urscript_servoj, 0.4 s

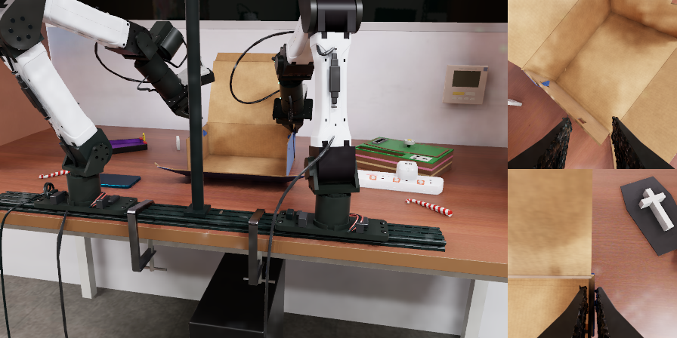R joints 21 102 65 -15 13 14, 438 -126 100, 64 0 -77, 2 -100 2, 5. L joints -25 62 43 -28 7 30, 276 105 161, 57 -38 -73, -75 -61 -26, 34. Camera -749 -257 367, 93 19 -31, 20 -98 1
servoj([0.3628, 1.7861, 1.1367, -0.2652, 0.2289, 0.2483]) # right
rq_move(240) # right
servoj([-0.4322, 1.0785, 0.7433, -0.4917, 0.1170, 0.5187]) # left
rq_move(158) # left

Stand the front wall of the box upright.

servoj([0.3673, 1.7844, 1.1317, -0.2687, 0.2303, 0.2507]) # right
rq_move(252) # right
servoj([-0.4790, 0.9349, 0.5705, -0.5324, 0.2766, 0.8119]) # left
rq_move(155) # left
